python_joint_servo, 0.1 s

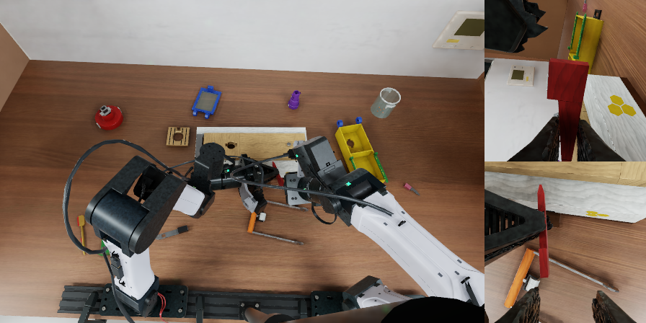R joints 32 71 52 -43 2 21, 257 -98 150, 41 20 -89, 19 -97 -13, 34. L joints -28 109 35 57 47 94, 305 -52 111, 24 -95 -19, -19 15 -97, 11. Camera -32 33 836, 45 0 -89, 3 -100 2
right.servo_j([0.551, 1.245, 0.906, -0.757, 0.038, 0.371])
right.gripper.move(0.034)
left.servo_j([-0.492, 1.911, 0.609, 1.003, 0.817, 1.644])
left.gripper.move(0.011)

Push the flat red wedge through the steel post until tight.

left.servo_j([-0.503, 1.999, 0.636, 1.104, 0.856, 1.611])
left.gripper.move(0.000)
